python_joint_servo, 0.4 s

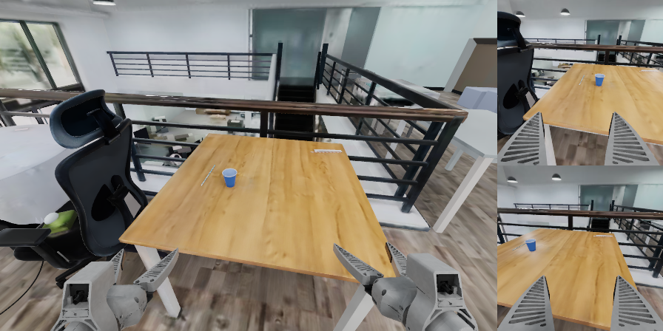R joints -128 4 8 -164 4 -18 6, 348 -260 217, 93 0 -36, 0 -100 1, 118. L joints 128 -3 -8 -163 -5 17 -5, 346 261 210, 93 1 -37, 0 -100 -1, 119. Base. Camera 50 24 656, 84 -1 -54, -2 -100 0
right.servo_j([-2.225, 0.069, 0.139, -2.866, 0.072, -0.309, 0.108])
right.gripper.move(0.118)
left.servo_j([2.231, -0.054, -0.140, -2.851, -0.087, 0.299, -0.091])
left.gripper.move(0.119)
base.move(0.000, 0.000, 0.000)

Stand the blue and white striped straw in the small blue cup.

base.move(0.019, 0.006, -0.038)
